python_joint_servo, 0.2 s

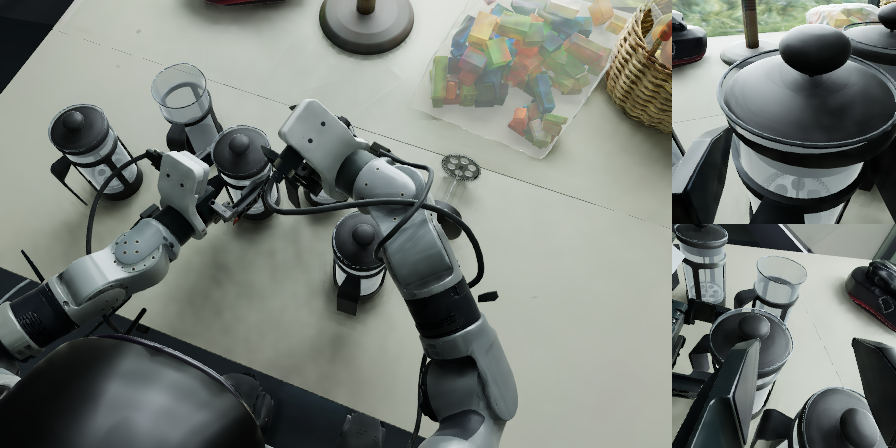R joints -62 -19 30 6 24 36 35, 361 101 199, 35 89 -29, 93 -29 25, 50. L joints -7 57 -23 -20 -52 2 15, 348 158 117, 95 -27 -14, -27 -96 1, 68. Camera 83 -70 686, 37 14 -92, 35 -94 0
right.servo_j([-1.083, -0.337, 0.527, 0.110, 0.411, 0.622, 0.610])
right.gripper.move(0.050)
left.servo_j([-0.121, 0.991, -0.394, -0.356, -0.915, 0.033, 0.262])
left.gripper.move(0.068)

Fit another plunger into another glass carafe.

right.servo_j([-1.068, -0.478, 0.588, 0.190, 0.247, 0.252, 0.730])
left.servo_j([-0.230, 0.973, -0.400, -0.285, -0.949, 0.087, 0.243])
left.gripper.move(0.053)
